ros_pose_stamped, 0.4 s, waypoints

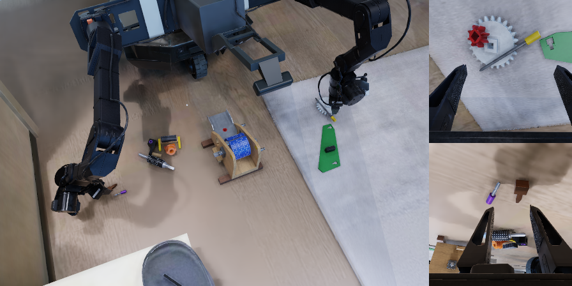R 231 -500 57, -8 38 -92, -92 -37 -7, 40. L 256 394 121, -7 32 -95, 83 -51 -23, 92. Camera 806 -337 1129, -47 20 -86, 39 92 0
right_pose: {position: {x: 0.2305, y: -0.5000, z: 0.0575}, orientation: {x: -0.817, y: 0.542, z: 0.141, w: 0.136}}
right_gripper: {position: 0.0400}
left_pose: {position: {x: 0.2560, y: 0.3941, z: 0.1211}, orientation: {x: -0.869, y: -0.467, z: -0.043, w: 0.158}}
left_gripper: {position: 0.0915}

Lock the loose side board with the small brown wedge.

right_pose: {position: {x: 0.2227, y: -0.5188, z: 0.0630}, orientation: {x: -0.791, y: 0.585, z: 0.141, w: 0.106}}
right_gripper: {position: 0.0404}
left_pose: {position: {x: 0.2536, y: 0.3939, z: 0.1221}, orientation: {x: -0.869, y: -0.467, z: -0.042, w: 0.159}}
left_gripper: {position: 0.0930}
